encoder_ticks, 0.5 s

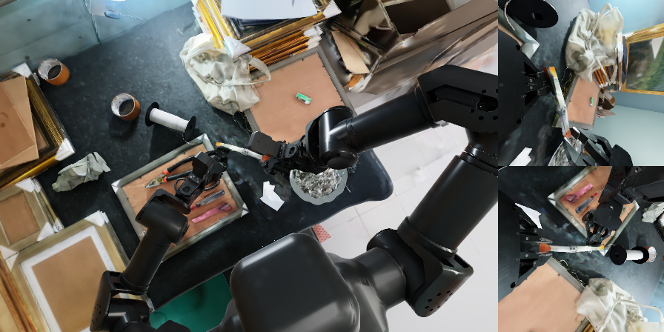R joints -132 -41 154 -140 -120 13 -26, 335 -118 106, 31 30 -90, 71 -71 0, 21. L joints -21 42 -49 -118 42 33 -6, 426 -23 63, 45 -78 -43, -87 -50 1, 0. Camera 225 -3 967, 13 -7 -99, -43 -90 0
548,1578,3796,456,680,2196,1753,21,1811,2529,1487,703,2521,2420,1983,0

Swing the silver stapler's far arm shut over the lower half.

548,1578,3795,456,680,2196,1753,0,1789,2514,1570,592,2603,2568,2031,0
